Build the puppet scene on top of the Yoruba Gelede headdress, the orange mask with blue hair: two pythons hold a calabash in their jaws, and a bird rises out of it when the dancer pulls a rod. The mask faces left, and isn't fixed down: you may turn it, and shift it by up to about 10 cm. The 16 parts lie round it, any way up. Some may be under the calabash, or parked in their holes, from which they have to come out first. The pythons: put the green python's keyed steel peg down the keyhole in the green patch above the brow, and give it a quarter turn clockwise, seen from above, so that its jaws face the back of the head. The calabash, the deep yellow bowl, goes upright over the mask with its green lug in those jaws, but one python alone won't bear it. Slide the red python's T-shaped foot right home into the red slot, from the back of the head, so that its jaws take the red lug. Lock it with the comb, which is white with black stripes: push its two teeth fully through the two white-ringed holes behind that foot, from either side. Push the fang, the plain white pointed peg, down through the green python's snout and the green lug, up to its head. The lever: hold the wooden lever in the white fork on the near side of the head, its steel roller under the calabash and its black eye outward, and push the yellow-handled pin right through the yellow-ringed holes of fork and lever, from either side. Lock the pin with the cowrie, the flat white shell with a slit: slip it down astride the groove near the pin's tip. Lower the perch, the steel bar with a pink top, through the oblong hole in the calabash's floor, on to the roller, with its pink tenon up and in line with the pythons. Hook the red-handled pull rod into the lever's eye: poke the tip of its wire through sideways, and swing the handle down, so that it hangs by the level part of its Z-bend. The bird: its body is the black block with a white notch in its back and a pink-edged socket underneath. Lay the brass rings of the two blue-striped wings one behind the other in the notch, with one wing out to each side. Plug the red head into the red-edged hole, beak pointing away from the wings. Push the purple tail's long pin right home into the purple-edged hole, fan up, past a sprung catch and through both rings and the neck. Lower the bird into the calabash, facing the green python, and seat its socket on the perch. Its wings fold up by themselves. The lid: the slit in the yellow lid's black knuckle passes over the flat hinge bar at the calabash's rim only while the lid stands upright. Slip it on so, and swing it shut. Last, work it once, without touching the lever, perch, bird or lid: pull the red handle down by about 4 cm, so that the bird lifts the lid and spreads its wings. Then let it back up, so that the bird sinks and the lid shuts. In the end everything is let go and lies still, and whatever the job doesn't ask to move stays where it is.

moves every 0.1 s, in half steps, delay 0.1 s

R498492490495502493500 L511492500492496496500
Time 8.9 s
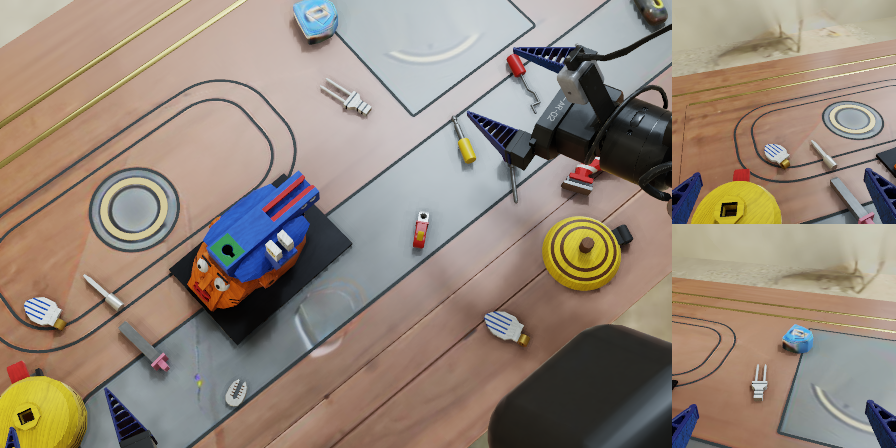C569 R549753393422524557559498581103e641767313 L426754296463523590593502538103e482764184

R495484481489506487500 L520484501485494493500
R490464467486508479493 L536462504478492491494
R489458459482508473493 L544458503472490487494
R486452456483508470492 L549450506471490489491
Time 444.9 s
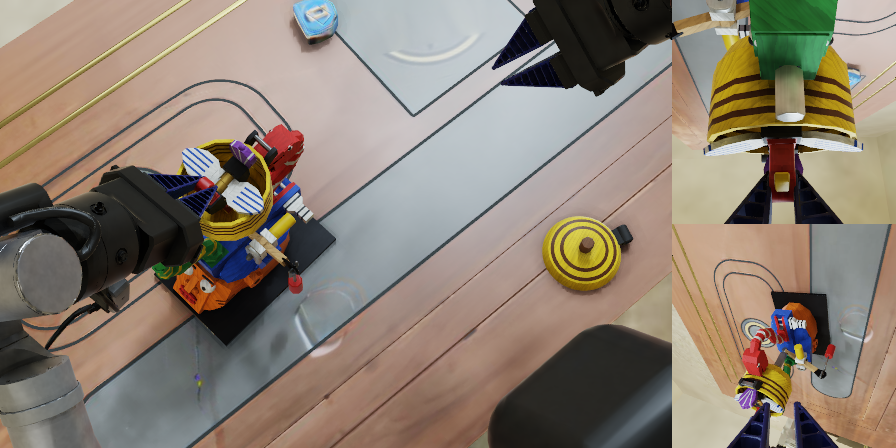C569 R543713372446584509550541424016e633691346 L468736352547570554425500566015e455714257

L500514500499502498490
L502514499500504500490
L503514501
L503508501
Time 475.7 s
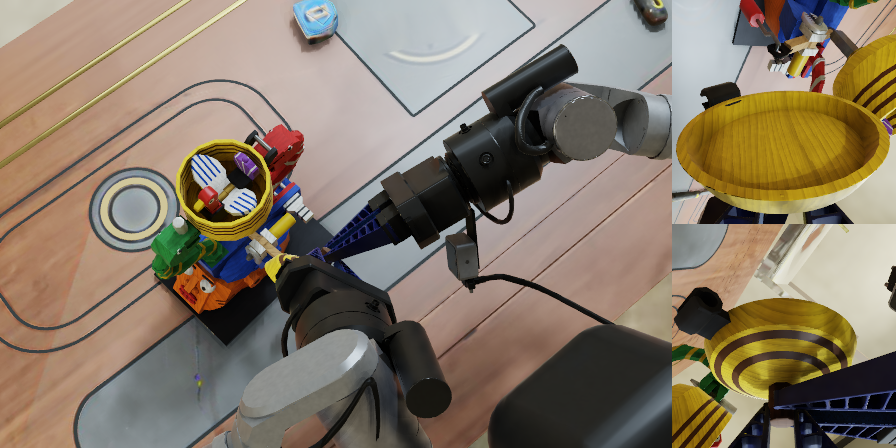C569 R497737330417527452513424436016e624730353 L499737331488577563415459532024e453700250

L498460477501506508500
L490468489500512513500
L476466487500518519500
L469456484500522523500
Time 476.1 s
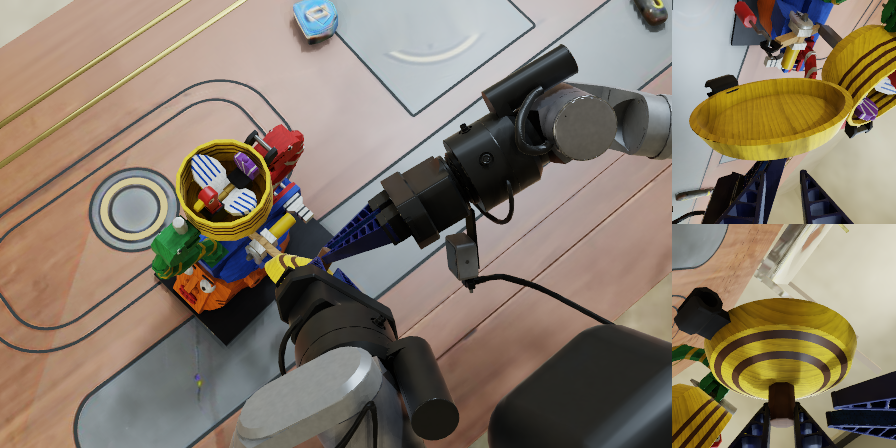C569 R497737330417527452513424436016e624730353 L498730326487576564420454538024e453696246

R496480518498502505490 L460454478501522525500e491476446
R491462535494502513490 L453456475501522525500e489482436
R489450551492504520490 L453464475501518521500
R488450555492504520490 L456472478501514515500
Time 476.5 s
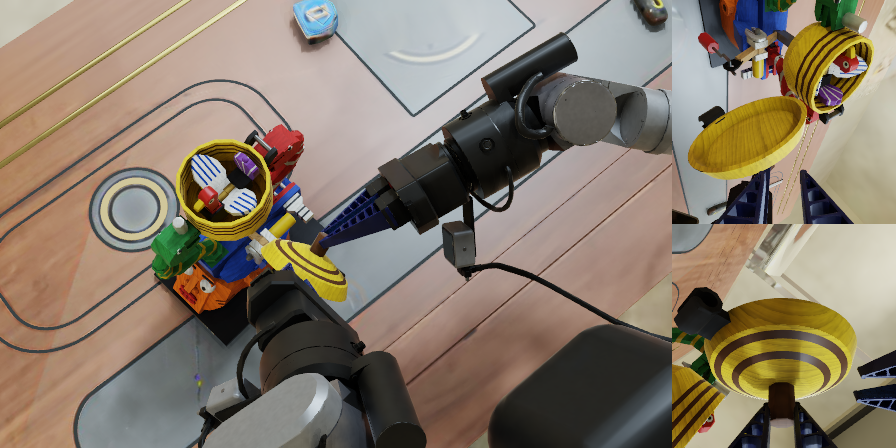C569 R496732334415520451517424438016e623732353 L490722322484573566438440551024e451693236

R487448558492506520490 L458478477499514515500
R491464539494504513490 L471486485499508509500
R490470542493502515490 L468484482501508508500
R487464553490502520490 L457480475500514513500
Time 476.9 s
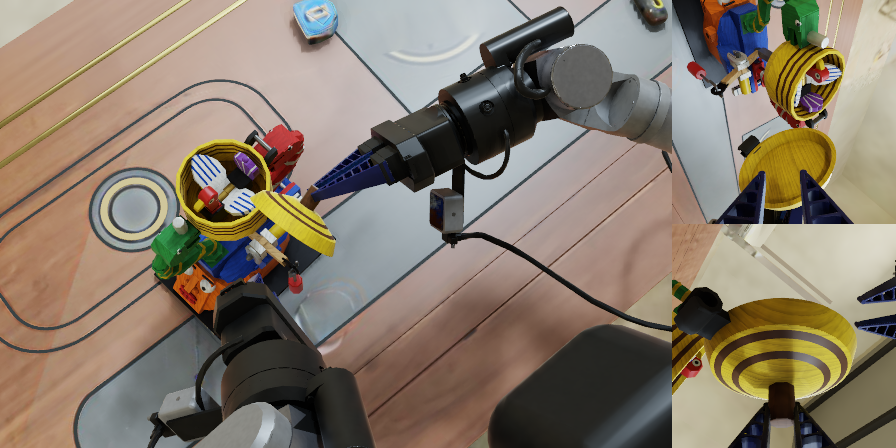C569 R494724344412508453525423441016e618738353 L483718318483572568449435556024e450693226

R486460567489506523490 L447476470499514515500
R492474541495504515490 L468488482499508509500
R490486544493504515490 L465488481502508510500
R488486560492504524490 L452484473499516515500
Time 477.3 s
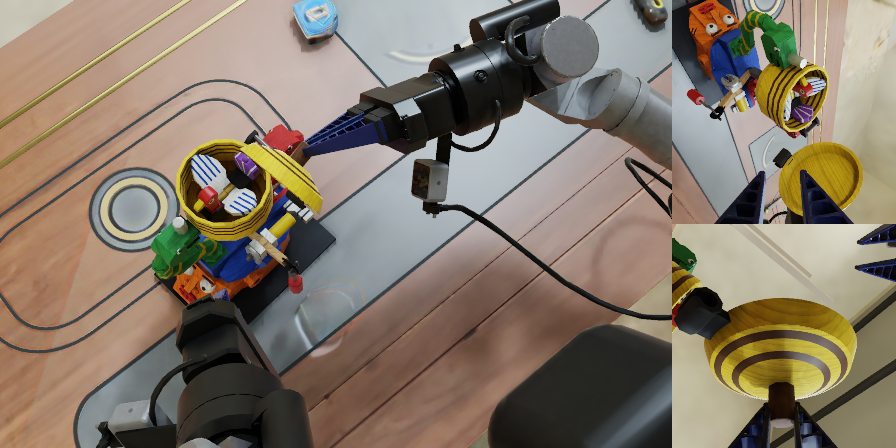C569 R492718353411494455534424444016e611743352 L475714313483570569461431561024e450693216

R486488567489504523490 L447480472499512515500
R486494567489504523490 L450482473501512515500
R485500571488506526490 L449486470500516517500
R484508567487506524490 L449488472499512515500
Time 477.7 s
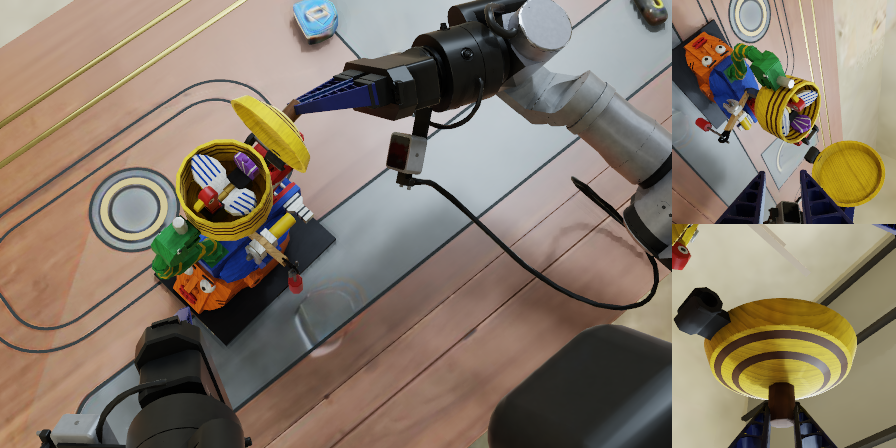C569 R489716365413476457545428448015e600749350 L466711307483568571478427565024e452692204

R493502539493504511490 L450490473499514515500
R497498514 L453492475500518517500
R501496504 L458496479500512513500
L468504482498510513500
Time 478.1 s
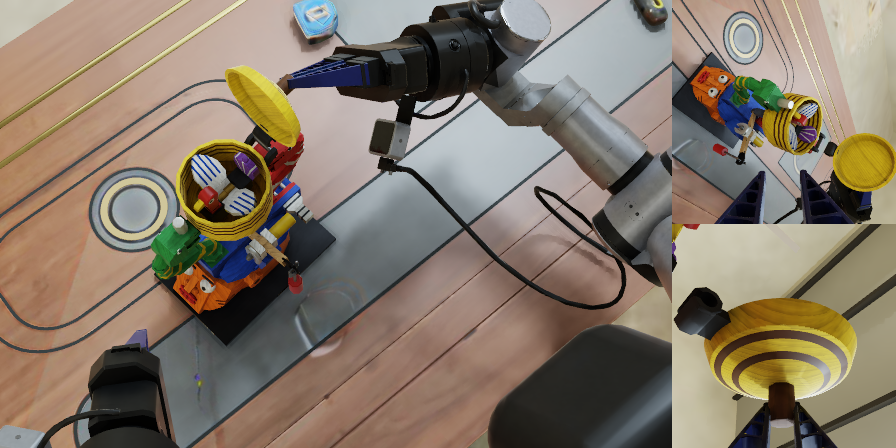C569 R488717372414468460549429450015e593750349 L456708302484566573496425566024e459688191

L473508484499512515500
L476508485500512513500e536474470
L481508490499506509500e525482480
L484510491498506507500
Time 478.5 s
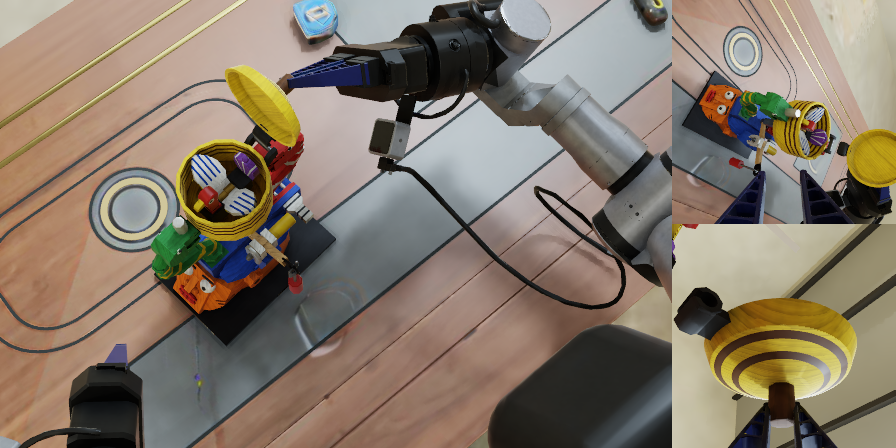C569 R488717372414468460549429450015e593750349 L452709300484564575509425566024e465684185

L489508493499508509500
L487508494501506508500
L490508495501508508500
L491510493499508509500
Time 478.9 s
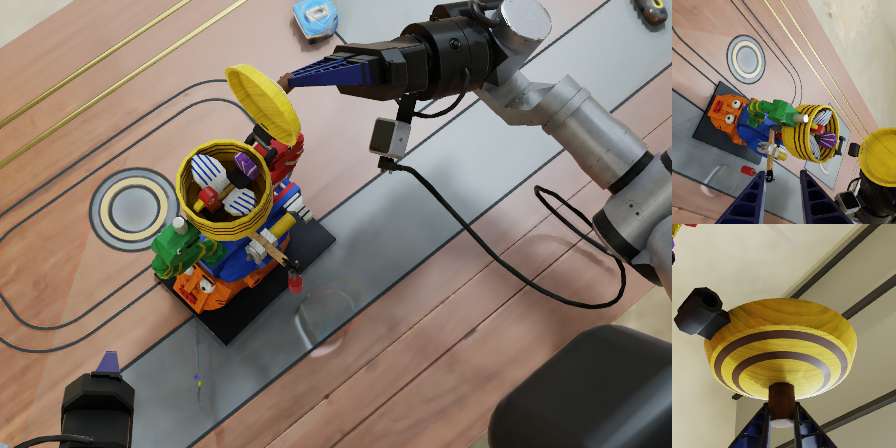C569 R488717372414468460549429450015e593749349 L449711299484563576518426565024e468683183

L492506495498506507500
L497502497
hold
hold
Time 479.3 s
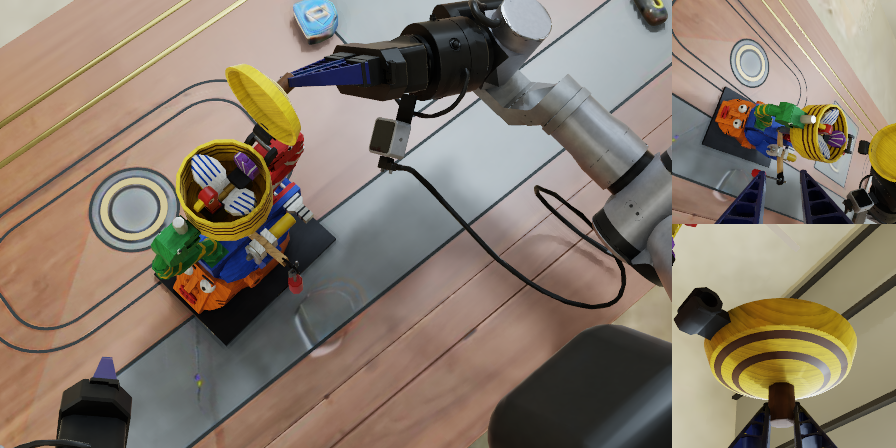C569 R488717372414468460549429450015e593749349 L448712298484563576523428565024e468682182

hold
R497504499
R496510499
R495514498
R494512496
R494508496
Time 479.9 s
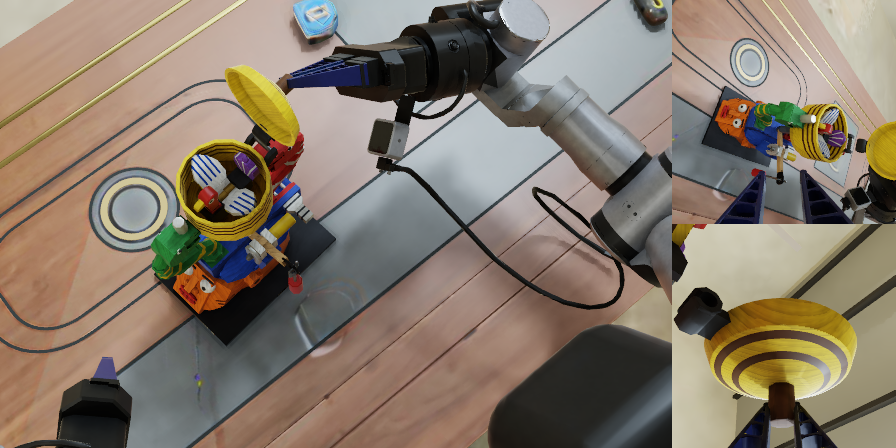C569 R487719373414468461549429450015e592750349 L448712298484563576523428565024e468682182

R496504495
R496502495
R498502494
R499502496
R499502496
R499502496
R499502496
R499502496
R499502496
R497502497
R497504499
hold
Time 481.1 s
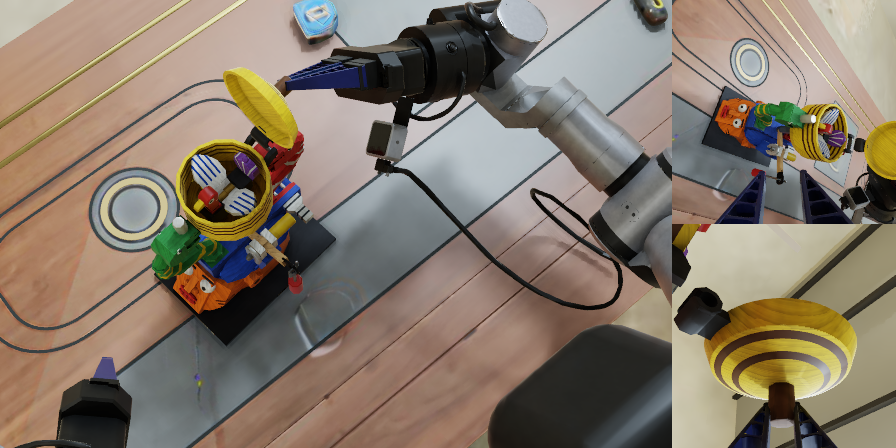C569 R487719372414468460549429450016e592750349 L448712298484563576523428565024e468682182

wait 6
R499502498
R499506498501498502490
R499510498
R501510502
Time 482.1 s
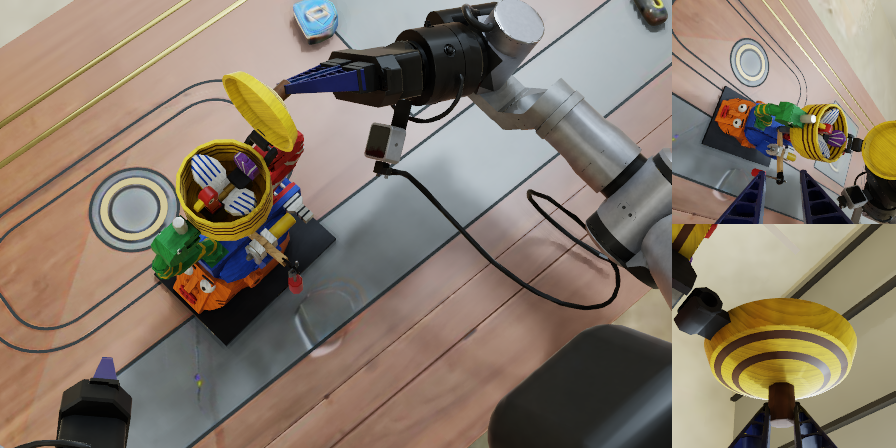C569 R487720372414468459550430450015e591750349 L448712298484563576523428565024e468682182

R501508502
R501510502
R500506500
hold
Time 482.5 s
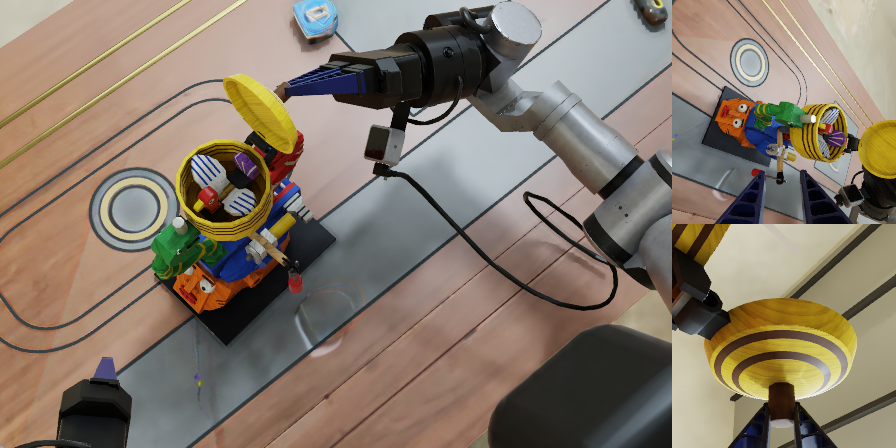C569 R487722372415468459550430450016e590750348 L448712298484563576523428565024e468682182

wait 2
R500506500
R500510500
R500512500
R500512500
R500508500
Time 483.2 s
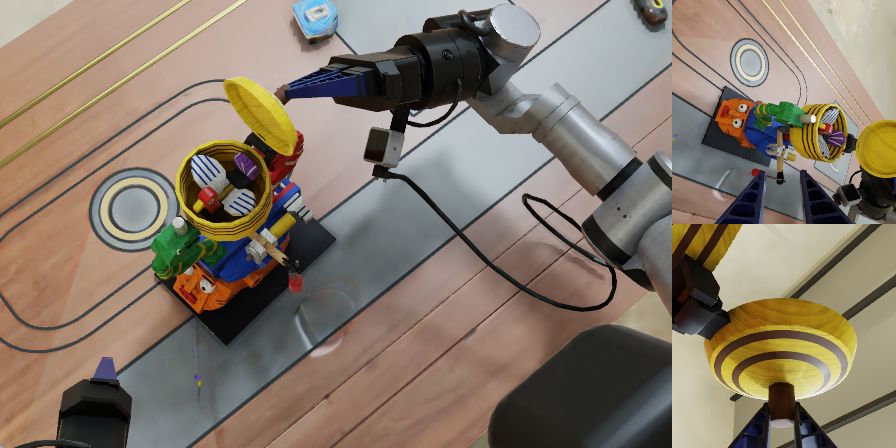C569 R487723372415468459551430450015e590750348 L448712298484563576523428565024e468682182

R500504500
hold
hold
R499500498502500495490
R496498495507500491490
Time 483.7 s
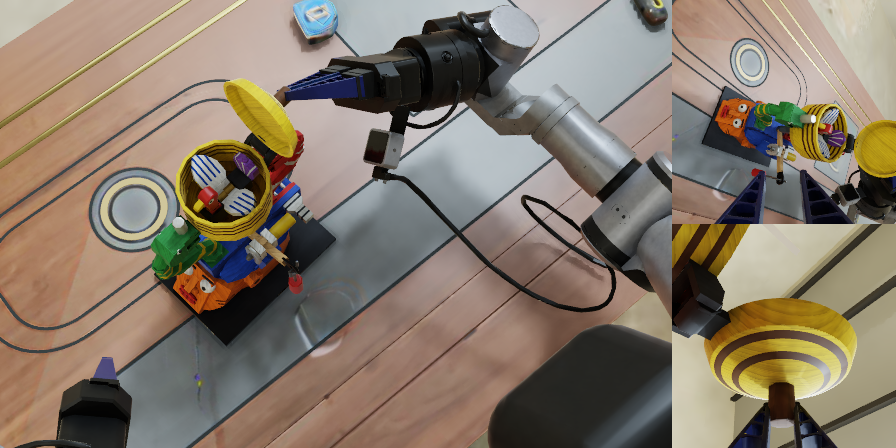C569 R486724372414468459550429450015e590750348 L448712298484563576523428565024e468682182

R493496492516500486490
R490494489519500482490
R489494487520500480490
R489494487520500480490
